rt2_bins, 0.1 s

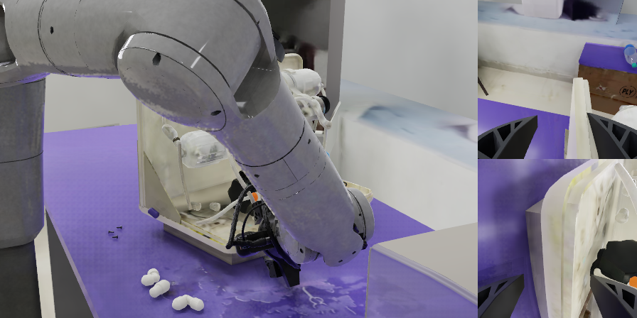R 373 -165 46, 12 87 -48, -5 49 87, 54. L 543 149 290, 80 20 -57, 24 -97 0, 51. Camera -54 -954 468, 41 86 -31, 90 -43 1

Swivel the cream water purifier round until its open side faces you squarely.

0 129 130 129 128 127 129 125 129 128 127 128 128 129 141
